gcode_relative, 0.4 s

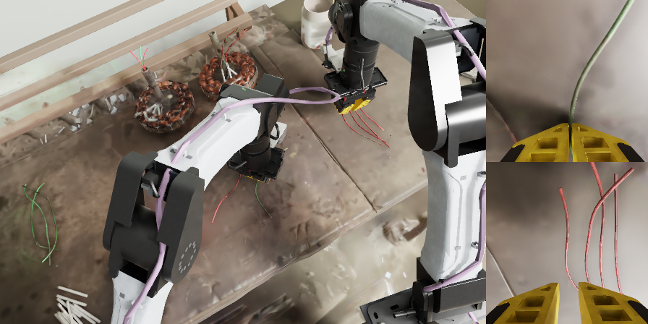R 404 -287 51, -5 1 -100, 2 -100 -1, 14. L 338 -61 7, 0 0 -100, -64 -77 0, 1. Camera 1 3 714, 47 -5 -88, -30 -95 -10

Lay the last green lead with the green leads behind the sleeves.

T1 G91 G1 X0.5 Y0.1 Z0.4 A0.0 B-0.1 C0.0 S14.0
T2 G91 G1 X-0.5 Y0.3 Z19.8 A0.0 B0.0 C0.0 S0.5
